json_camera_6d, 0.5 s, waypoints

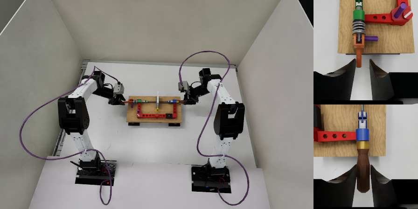R 168 -19 1013, -71 32 63, 3 -88 48, 26. L -197 -18 1010, 84 28 46, -3 88 -48, 27. Camera 984, 0 -47 -88
{"right": {"position": [0.168, -0.019, 1.013], "rotation": [-0.704, -0.356, -0.614, 0.025, -0.877, 0.480], "gripper": 0.026}, "left": {"position": [-0.197, -0.018, 1.010], "rotation": [0.541, -0.391, -0.745, -0.027, 0.877, -0.480], "gripper": 0.027}}

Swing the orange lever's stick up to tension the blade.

{"right": {"position": [0.168, -0.019, 1.013], "rotation": [-0.704, -0.357, -0.614, 0.025, -0.877, 0.481], "gripper": 0.014}, "left": {"position": [-0.186, -0.016, 1.028], "rotation": [0.547, -0.378, -0.747, -0.015, 0.888, -0.460], "gripper": 0.027}}
